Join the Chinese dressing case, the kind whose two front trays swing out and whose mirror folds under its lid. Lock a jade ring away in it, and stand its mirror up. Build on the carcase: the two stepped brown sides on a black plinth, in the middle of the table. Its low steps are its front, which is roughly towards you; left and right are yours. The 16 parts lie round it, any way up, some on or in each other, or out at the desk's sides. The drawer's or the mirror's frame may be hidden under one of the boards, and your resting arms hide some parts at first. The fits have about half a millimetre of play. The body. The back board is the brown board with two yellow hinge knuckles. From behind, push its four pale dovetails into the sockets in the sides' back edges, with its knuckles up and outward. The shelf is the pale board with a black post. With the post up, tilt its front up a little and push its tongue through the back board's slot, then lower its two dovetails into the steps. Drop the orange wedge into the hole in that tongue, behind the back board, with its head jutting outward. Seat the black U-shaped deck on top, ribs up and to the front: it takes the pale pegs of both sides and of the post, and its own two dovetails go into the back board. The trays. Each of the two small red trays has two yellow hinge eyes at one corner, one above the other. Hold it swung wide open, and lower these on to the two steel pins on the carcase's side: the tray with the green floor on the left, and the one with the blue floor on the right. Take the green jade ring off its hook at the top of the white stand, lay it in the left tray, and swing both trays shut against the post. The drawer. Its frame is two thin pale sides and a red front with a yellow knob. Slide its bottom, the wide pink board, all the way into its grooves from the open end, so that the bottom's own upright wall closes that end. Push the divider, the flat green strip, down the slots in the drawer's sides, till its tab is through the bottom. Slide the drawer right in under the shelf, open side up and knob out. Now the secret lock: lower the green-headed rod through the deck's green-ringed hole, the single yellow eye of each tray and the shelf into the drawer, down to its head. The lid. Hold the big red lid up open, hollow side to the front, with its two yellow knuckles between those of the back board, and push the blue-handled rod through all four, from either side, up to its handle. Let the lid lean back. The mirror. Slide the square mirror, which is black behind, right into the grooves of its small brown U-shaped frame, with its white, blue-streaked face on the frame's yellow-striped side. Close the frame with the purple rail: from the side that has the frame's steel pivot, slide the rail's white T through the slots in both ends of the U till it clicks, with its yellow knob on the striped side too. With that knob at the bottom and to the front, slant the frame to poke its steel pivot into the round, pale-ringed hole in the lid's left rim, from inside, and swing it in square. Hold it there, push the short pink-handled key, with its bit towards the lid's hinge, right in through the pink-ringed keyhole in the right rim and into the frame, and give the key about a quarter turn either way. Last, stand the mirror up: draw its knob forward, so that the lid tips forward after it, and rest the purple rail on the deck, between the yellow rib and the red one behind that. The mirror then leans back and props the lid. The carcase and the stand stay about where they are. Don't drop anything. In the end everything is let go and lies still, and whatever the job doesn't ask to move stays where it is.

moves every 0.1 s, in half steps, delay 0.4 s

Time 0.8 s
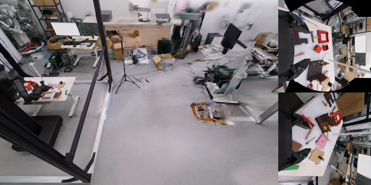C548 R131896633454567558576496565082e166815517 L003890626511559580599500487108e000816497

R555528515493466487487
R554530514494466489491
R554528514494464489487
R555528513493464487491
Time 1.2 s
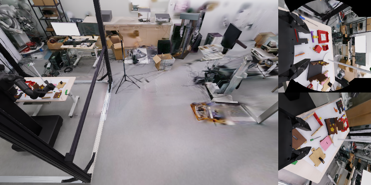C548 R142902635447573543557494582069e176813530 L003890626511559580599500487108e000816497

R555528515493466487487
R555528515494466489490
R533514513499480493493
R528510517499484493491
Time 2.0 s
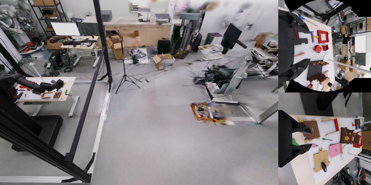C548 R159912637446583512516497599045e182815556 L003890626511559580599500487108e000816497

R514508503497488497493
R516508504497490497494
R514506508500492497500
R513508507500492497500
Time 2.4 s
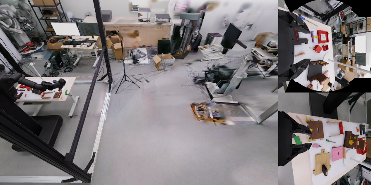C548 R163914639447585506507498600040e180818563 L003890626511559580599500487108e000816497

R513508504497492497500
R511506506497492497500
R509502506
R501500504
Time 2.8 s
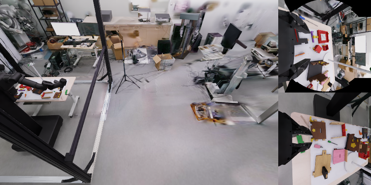C548 R166915639449586501500499600034e178819569 L003890626511559580599500487108e000816497

hold
hold
hold
R487514499
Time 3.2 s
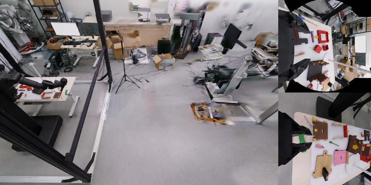C548 R168916640450586498497500600034e177821572 L003890626511559580599500487108e000816497

R477524497500498500500
R473524499
R480520500
R487518501
R492514500
R493508501
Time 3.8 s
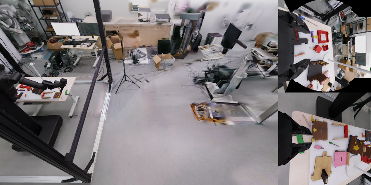C548 R164920639450587498496500600034e175822573 L003890626511559580599500487108e000816497

R494510500
R493512501
R493512501
R493510501
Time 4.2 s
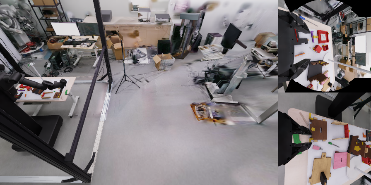C548 R162922639450586498496500600034e174824573 L003890626511559580599500487108e000816497

R497506500500500500466
R500502500500498500465
R501500501500500500476
R501500501500500500483
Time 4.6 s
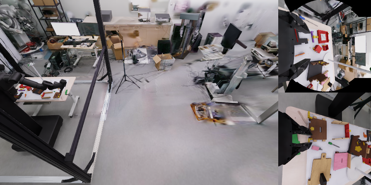C548 R161925639450587498496500600034e173825574 L003890626511559580599500487108e000816497

R500500500500500500483
R500500500500500500483
hold
hold
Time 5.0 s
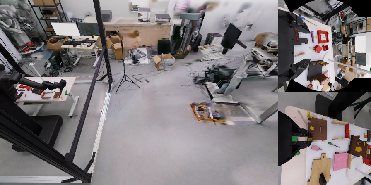C548 R161925639450586498495500600018e174824573 L003890626511559580599500487108e000816497

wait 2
R500470500
R500442500499502501490
R497426497496508501490 Le475496506
R494428492492514503490 Le467494507
R490432487492514503490
R483436492489516503490 L503502497
R473434496486520506490
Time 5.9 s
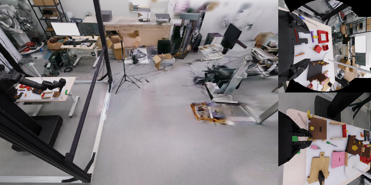C548 R160914640449586498501503600018e178819568 L003889626510559580599500487108e000816498

R477450497490516504490 Le482496504
R465466504489518503490 Le480496506
R445472513483526506490
R458478514490514504490
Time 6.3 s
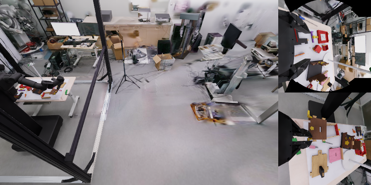C548 R156902639446584498513511599018e183813562 L003889626510559580599500487108e000816498

R456484519492514506490
R441486523486524506490
R445486519492516506490
R458484517494512506490 L524494513506498508488
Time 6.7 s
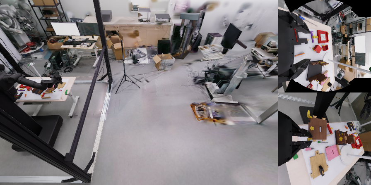C548 R149897640443582497525520595018e184810560 L003889626510559580599500487108e000815499

R458488517490518504490 L548486528511496517488e507534521
R446486520489518506490 L571480537513498516489e513546530
R463488514494510506490 L551486525509500508494
R463488517496512504490 L548484525511500508486
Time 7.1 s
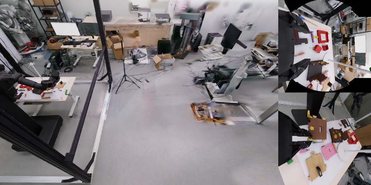C548 R140895643441580498537529588018e183813562 L004889626507558581599504488107e000817500

R453490519490518504490 L554480531514498517488
R443484520489518506490 L567478532516500516490
R441482523487520507490 L565474534520502517487e510542538
R434480527487524507490 L565472534523504520491e504542544
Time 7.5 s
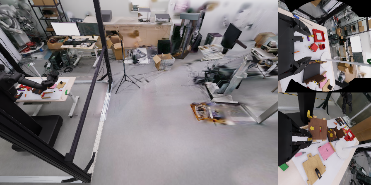C548 R133894645439579500546536581018e180817565 L014886632500552585598516490094e000824504

R448484521492516506490 L551478525518506513493
R445482521490516507490 L548476522518508513489
R438484526486524506490 L550470527523508520491
R448482521492516506490 L541476521517506511493
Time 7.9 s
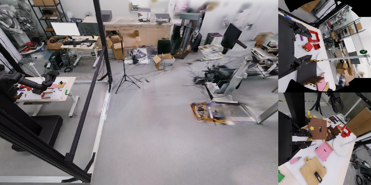C548 R120892649436576502557546567018e174824570 L027881639494538592595531493078e000832511

R448478524493518507490 L542476523517504511489
R442482527487526507490 L551468528524506518491
R446480520492516509490 L542476523518506513493e500526542
R458480526492518506490 L541478521517506514488e499526547
